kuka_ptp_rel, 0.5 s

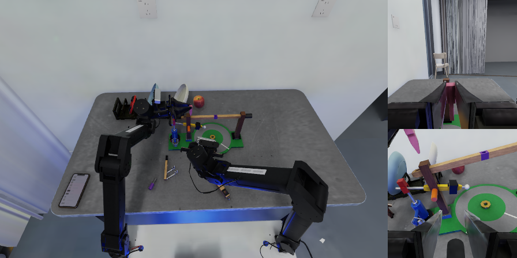R joints 56 100 61 8 49 41, 366 -3 164, 93 4 -36, -6 -96 -26, 30. L joints -10 126 88 67 75 -26, 469 43 273, 5 -99 14, -100 -5 -2, 11. Camera -106 49 832, 63 -3 -78, -4 -100 1

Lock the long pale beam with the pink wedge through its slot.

R: PTP_REL {A1 -1.10, A2 1.76, A3 0.79, A4 6.71, A5 -4.36, A6 -12.90}
L: PTP_REL {A1 2.93, A2 7.61, A3 4.82, A4 10.63, A5 1.43, A6 -8.74}
L: GRIP(0.0)
